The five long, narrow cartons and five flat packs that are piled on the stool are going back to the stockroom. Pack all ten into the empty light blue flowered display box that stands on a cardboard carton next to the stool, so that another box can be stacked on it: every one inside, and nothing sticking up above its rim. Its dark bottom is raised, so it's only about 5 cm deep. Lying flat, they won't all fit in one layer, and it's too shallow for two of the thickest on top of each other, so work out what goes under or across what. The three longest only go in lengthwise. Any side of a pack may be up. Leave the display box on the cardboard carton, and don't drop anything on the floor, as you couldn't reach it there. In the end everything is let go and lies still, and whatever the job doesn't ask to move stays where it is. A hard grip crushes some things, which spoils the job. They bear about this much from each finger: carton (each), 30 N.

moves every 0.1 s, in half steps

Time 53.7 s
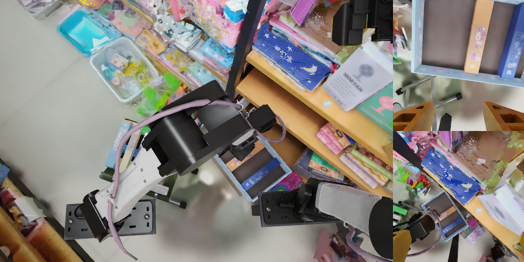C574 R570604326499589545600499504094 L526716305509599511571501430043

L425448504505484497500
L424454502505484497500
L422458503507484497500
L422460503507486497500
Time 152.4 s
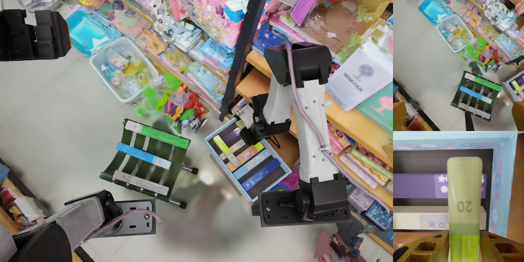C574 R546751322488598516581500559025 L431599320495586552600502506093

R496514500
R496514502
R496510500
R495510498
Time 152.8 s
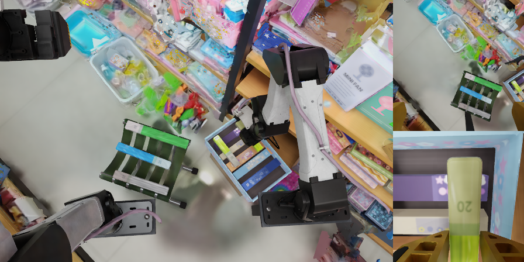C574 R546753323488598517581500559025 L431599320495586552600502506093

R495510498
R495512498
R495512498
R495508498
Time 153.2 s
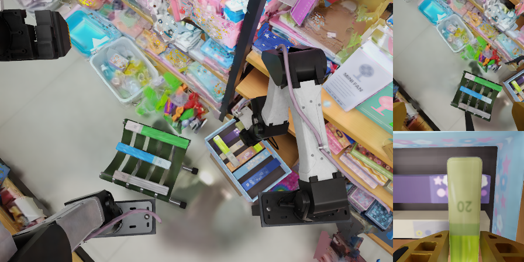C574 R546755323488598517581500559025 L431599320495586552600502506093

R496504500
R495500498
R495500498
R496500497
R496500497
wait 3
R499500498500498500514
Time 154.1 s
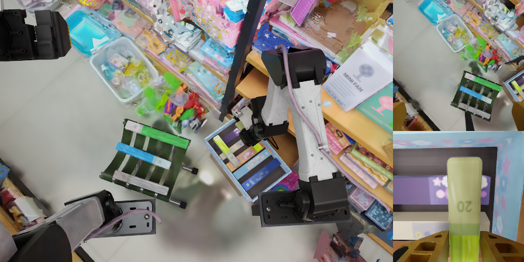C574 R546755323488598517581500559027 L431599320495586552600502506094

R499500498500498500510
hold
hold
hold
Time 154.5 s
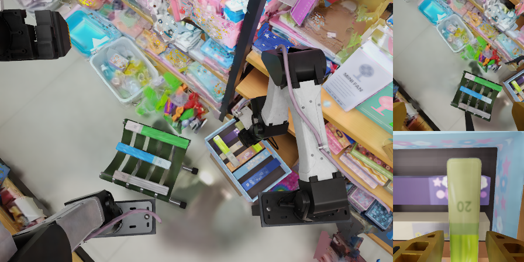C574 R545755323488598517581500559035 L431599320495586552600502506094

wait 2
R496476515504500500500
R492452535509500500500
R491432533509498500500
R491414537511496499500
R488394526508490498514
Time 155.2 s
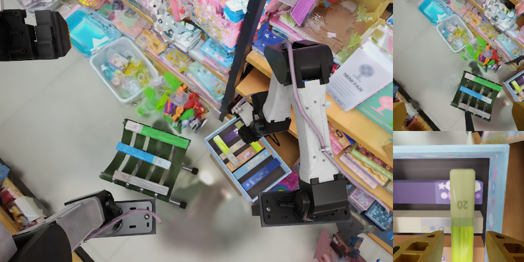C574 R545747324487598518580500560038 L431599320495586552600502506094

R485380509503484496514
R462370504502478495506
R444368508505474496500
R428388507505476496500
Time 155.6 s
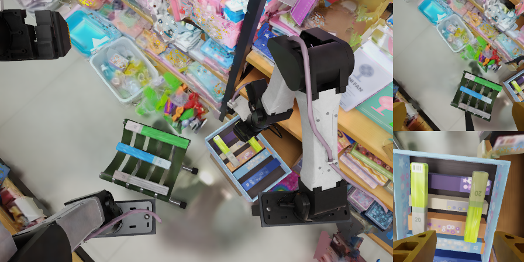C574 R537728322487598512572501570048 L431599320495586552600502506094

R427410503505480496500
R430434502504486494500
R430446506504490494500
R425452519506492495500
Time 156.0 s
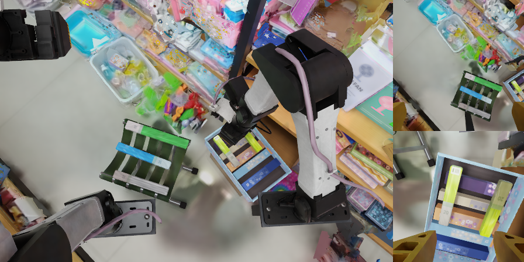C574 R526721317488599504562504579048 L431599320495586552600502506094

R419454529510494498500
R415458531513494499500
R415462526510494498500
R413466523510494498500
